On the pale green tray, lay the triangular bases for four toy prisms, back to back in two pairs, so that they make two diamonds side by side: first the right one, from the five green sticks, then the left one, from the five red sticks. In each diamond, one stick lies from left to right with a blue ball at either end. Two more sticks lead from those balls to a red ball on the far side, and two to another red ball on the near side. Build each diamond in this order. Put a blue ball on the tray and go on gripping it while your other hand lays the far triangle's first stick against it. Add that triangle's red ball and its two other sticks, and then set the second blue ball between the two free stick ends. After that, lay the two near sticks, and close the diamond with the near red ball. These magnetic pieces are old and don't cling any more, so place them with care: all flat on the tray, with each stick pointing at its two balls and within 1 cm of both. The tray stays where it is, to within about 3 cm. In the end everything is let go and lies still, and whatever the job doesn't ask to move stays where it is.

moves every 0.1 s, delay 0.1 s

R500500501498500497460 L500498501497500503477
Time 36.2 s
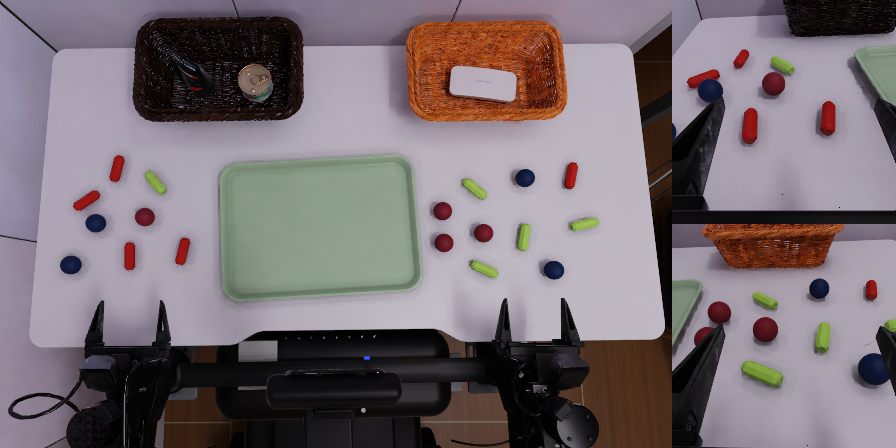C582 R583688247501500600600504499094 L418691248501505600600505499094

R501501502495501495460 L501495501495501505477
R501499506489500489473 L501490504489502511486
R501497509484499484492 L500487507483503516500
R500498514478496479500 L501484515476505522500
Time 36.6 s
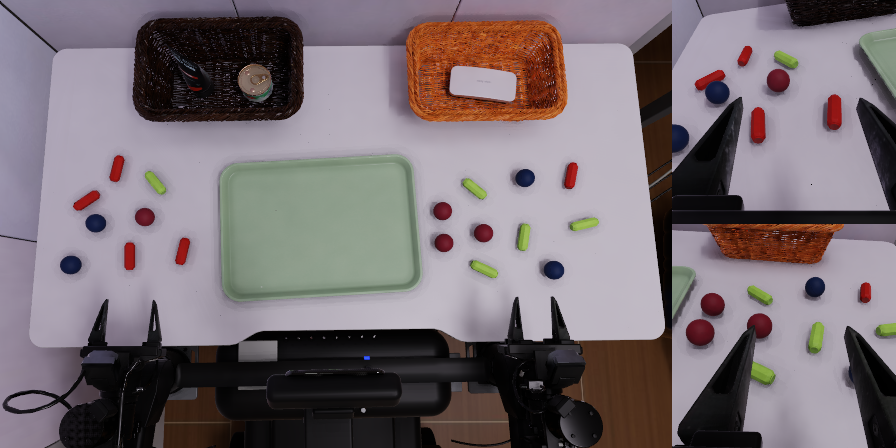C582 R583687248501507600600491500055 L418688249501515599598517496071

R500501518474494475500 L502485522471508526500
R500505523471491474500 L504491529468512526500
R501509526470491476500 L508497534467516525500
R491515528471482480500 L515506537468520521500
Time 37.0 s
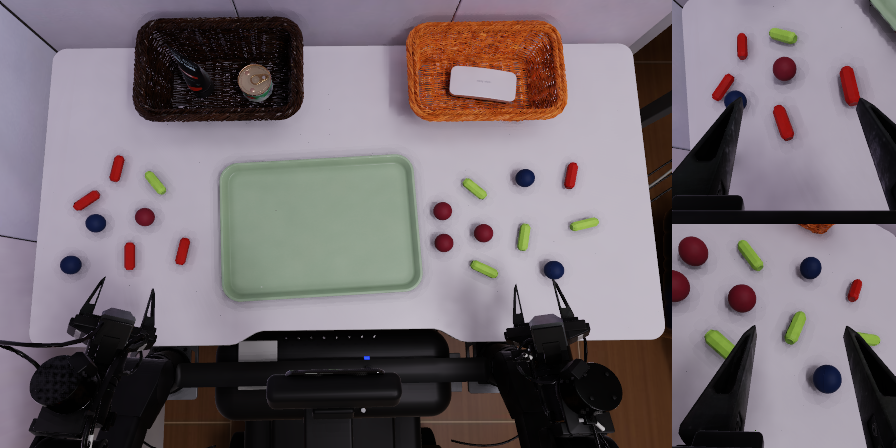C582 R583686254499535594590459517054 L419683256503550587584546471071

R481519529472475484500 L532513538468531519500
R469522526475469494500 L542524536468537516500
R451523523477459503500 L548532535469539514500
R450523519480459509500 L544542530470535512500
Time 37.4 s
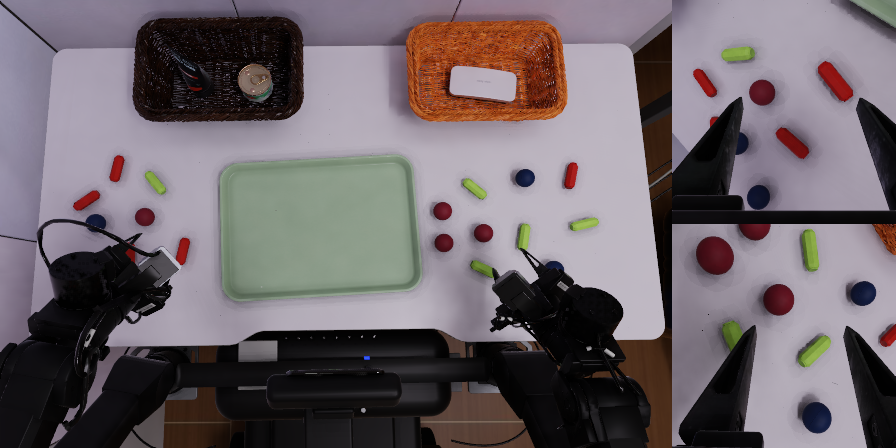C582 R571690264472562573563454563054 L431687269517581557547544423071

R453522518482461513500 L538548526472531511500
R467525517485470511500 L524552519475522510500
R480528518488478507500 L514552514478514509500
R491529513489487503500 L506544506482506506500
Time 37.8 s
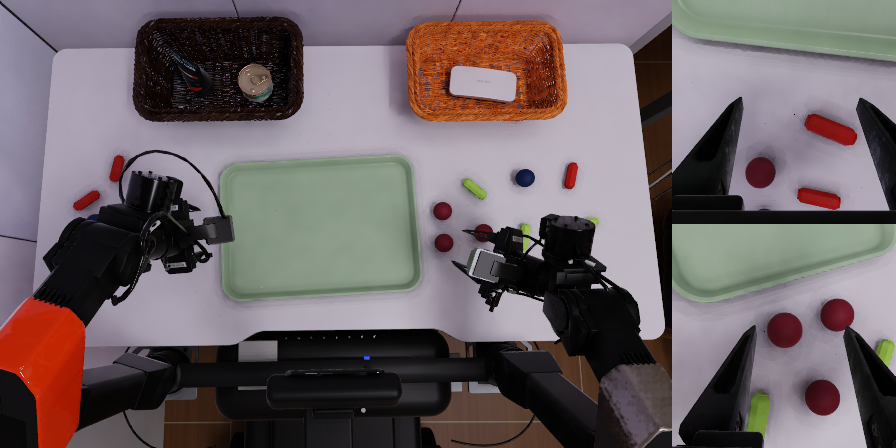C582 R554696270434565538527473592054 L443703278519596519508518402071

R497528510489494500500 L503536502486502504500
R500522505491498499500 L501525500490500503500
R501516502493499500500 L501517500494500502500
R501509500496500500500 L501508501497500501500
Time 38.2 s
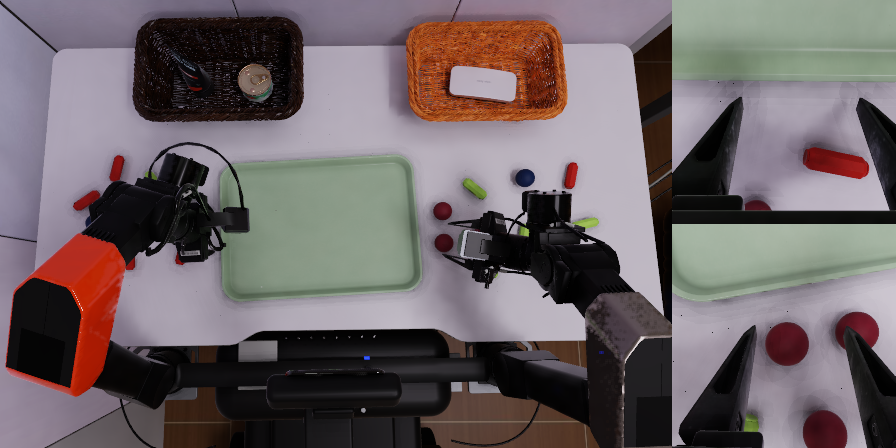C582 R552705273431568524518484597054 L444715279514599502504501400071

R501504500 L501503500
R501502500
hold
hold
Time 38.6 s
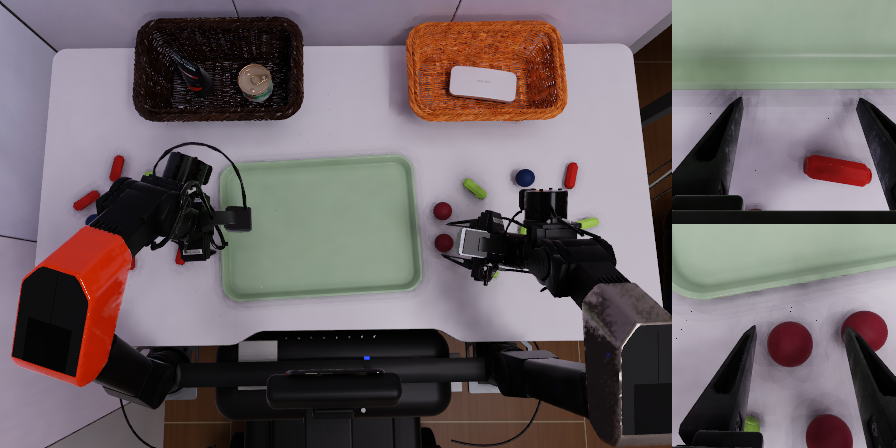C582 R552706273430568523518486597054 L444717279514599500504499400071

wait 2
R502504500498501500500 L502499501
R502508500497501500500 L504499501
R503511500495501499500 L506499501
R502509499496500499500 L504500500
R502509500496500499500 L503500500
